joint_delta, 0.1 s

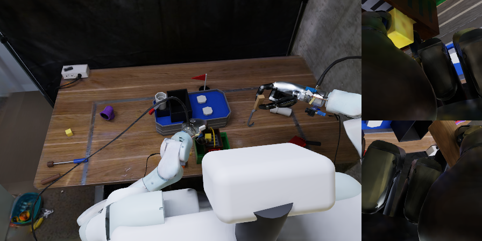R joints -82 -46 40 -132 17 -8 50, 399 -211 336, -6 91 -40, -100 -5 4, 15, tips 38 -145 240, 38 -168 240, 32 -137 143, 51 -142 133, 63 -144 118. L joints 49 39 52 -142 63 45 -47, 404 -36 128, 0 -35 -94, 100 1 0, 20, tips -39 151 233, -41 183 234, -17 148 143, 1 155 132, 19 160 122. Camera -149 142 1039, 58 -7 -81, -12 -99 0

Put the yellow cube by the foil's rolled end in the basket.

R500500500500500500500485t500500500i500500500l500500500 L501500500499501500500511
